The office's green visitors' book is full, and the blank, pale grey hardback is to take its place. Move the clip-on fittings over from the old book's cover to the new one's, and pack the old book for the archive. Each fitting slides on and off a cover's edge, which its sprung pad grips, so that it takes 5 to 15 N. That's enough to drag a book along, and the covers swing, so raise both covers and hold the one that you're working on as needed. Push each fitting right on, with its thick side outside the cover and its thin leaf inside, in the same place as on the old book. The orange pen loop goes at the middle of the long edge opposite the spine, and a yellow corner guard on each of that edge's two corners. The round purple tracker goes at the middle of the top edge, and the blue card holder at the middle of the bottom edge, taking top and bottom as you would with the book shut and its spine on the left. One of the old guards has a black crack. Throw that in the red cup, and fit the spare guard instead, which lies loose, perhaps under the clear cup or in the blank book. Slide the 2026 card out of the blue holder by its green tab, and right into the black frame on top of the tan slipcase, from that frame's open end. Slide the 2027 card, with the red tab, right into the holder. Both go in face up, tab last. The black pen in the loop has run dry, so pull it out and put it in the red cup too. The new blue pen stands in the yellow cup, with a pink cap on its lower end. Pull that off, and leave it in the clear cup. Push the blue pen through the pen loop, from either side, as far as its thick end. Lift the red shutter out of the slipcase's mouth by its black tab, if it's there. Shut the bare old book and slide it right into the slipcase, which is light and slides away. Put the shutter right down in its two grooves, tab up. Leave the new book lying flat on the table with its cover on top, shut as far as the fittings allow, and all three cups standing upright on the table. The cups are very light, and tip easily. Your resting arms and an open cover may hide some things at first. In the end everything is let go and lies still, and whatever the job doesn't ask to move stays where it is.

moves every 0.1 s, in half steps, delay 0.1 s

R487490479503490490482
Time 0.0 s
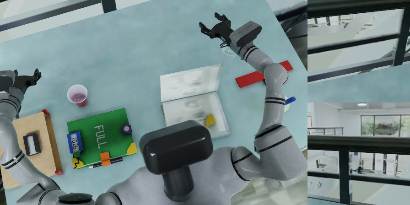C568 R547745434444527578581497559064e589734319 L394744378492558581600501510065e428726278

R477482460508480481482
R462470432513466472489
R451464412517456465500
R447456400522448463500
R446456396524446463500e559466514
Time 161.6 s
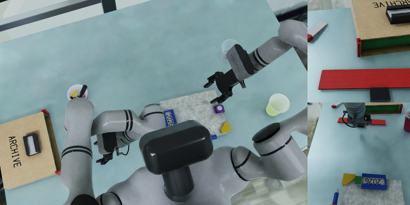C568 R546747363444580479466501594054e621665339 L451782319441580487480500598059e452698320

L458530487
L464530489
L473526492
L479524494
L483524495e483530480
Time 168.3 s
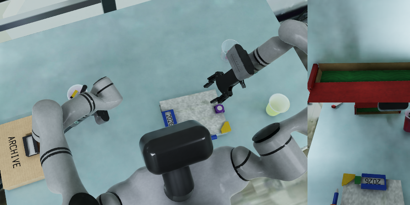C568 R546747363444580479466501594054e621665339 L409773330431568474535499406035e435692317

L502512501
L502512501
L502514501
L502516501e504522495
L502512501e502522494
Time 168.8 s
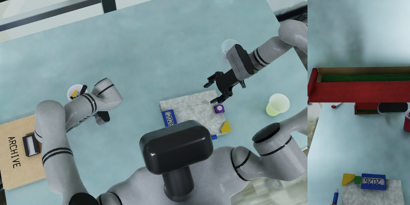C568 R546747363444580479466501594054e621665339 L409775330431568474534500406035e436694317

L501512498
L501514498
L501514498
L500514500
L500514500
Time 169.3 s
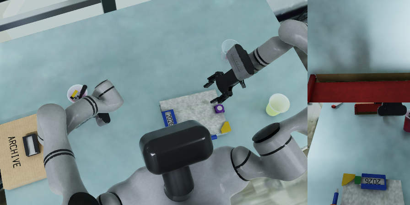C568 R546747363444580479466501594054e621665339 L409778330431568474534500406035e437697316

L502510501
L502508499
L500506500
L500508500
L500506500
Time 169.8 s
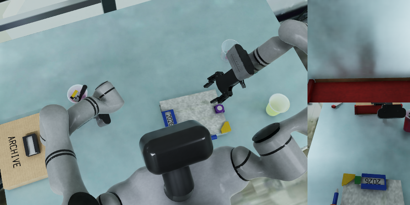C568 R546747363444580479466501594054e621665339 L409780330431568474534499406035e437699316

L502508501
L500500500
hold
hold
hold
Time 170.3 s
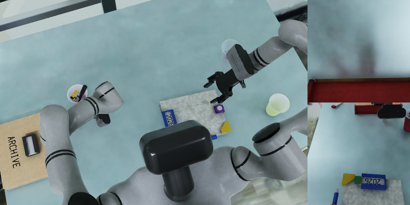C568 R546747363444580479466501594054e621665339 L409780330431567474534500406035e438699316

hold
L500502500499500502519
L500502500499500502519
L500500500500500500517
L499498502500500500505
hold
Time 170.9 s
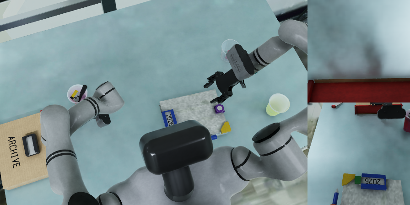C568 R546747363444580479466501594054e621665339 L409781330431567474535500406053e438699316

hold
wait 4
L517484505
L534468512
L572464518512490495500
L599468518521478492500
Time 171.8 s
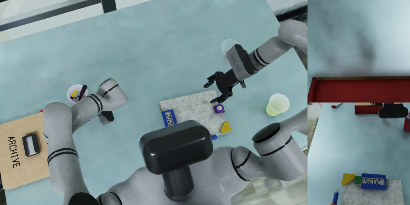C568 R546747363444580479466501594054e621665339 L414777332432568474537501407053e441697317

L619480515527468487500
L624490512532460485500
L628492512530458484500
L628492512527458485500
L629492510526454485500
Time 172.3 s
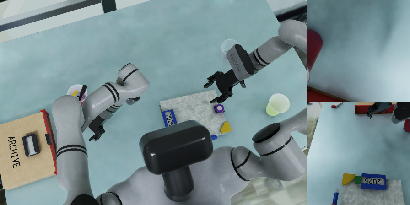C568 R546747363444580479466501594054e621665339 L446773335450583473568518429053e450694321

L629492510524454484500
L628492512522452484500
L630494512520452483500
L628494512517450484500
L631494510513450483500
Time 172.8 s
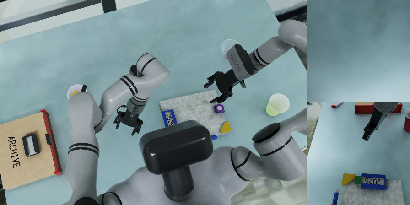C568 R546747363444580479466501594054e621665339 L480771339476594475595517472053e461692323

L627492509512452483500e543482503
L622492510510452482500e537482501
L603494510507460485500
L588496508503466489500
L563496505502476492500
